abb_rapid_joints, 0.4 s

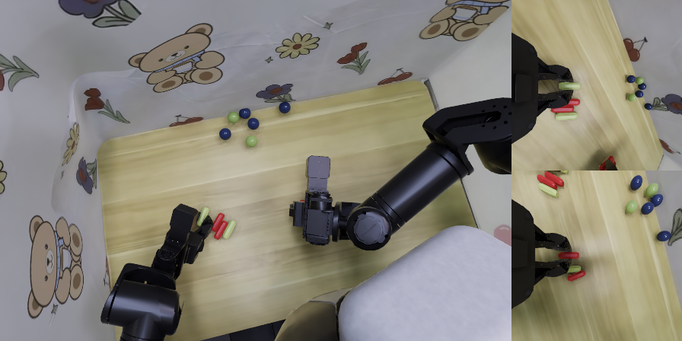R joints -76 -21 124 -126 -142 -46 -73, 265 -22 42, 18 -6 -98, -30 -96 0, 18. L joints 32 40 2 -133 21 54 -13, 308 244 16, 48 -32 -82, -56 -83 0, 18. Camera 197 125 956, 21 -5 -98, -22 -97 0
T_ROB_R: MoveAbsJ [-75.8,-20.9,124.3,-126.0,-142.3,-46.5,-73.1], vmax, fine, tool0;
T_ROB_R: g_MoveTo 17.6;
T_ROB_L: MoveAbsJ [32.0,39.7,1.9,-132.7,21.3,54.3,-13.4], vmax, fine, tool0;
T_ROB_L: g_MoveTo 17.7;

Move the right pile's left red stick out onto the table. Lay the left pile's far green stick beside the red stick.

T_ROB_R: MoveAbsJ [-82.3,-21.7,120.5,-117.2,-149.1,-25.4,-67.1], vmax, fine, tool0;
T_ROB_R: g_MoveTo 0.0;
T_ROB_L: g_MoveTo 0.0;
